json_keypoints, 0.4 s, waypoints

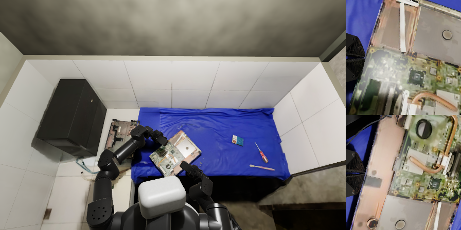R 333 -149 43, 43 24 -87, 79 -57 23, 0. L 527 23 43, 4 -41 -91, -79 54 -28, 0. Camera 80 -48 1343, 47 1 -88, 2 -100 0
{"right": {"points": [281.4, -177.4, 147.4, 324.6, -142.9, 40.4, 340.4, -154.3, 45.0]}, "left": {"points": [521.9, 72.0, 152.4, 518.8, 28.4, 40.1, 534.7, 17.6, 45.7]}}

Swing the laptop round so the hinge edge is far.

{"right": {"points": [296.7, -174.0, 159.8, 341.4, -132.8, 55.9, 357.9, -143.0, 60.8]}, "left": {"points": [497.7, 56.6, 155.8, 491.8, 6.3, 46.5, 508.0, -3.9, 52.2]}}
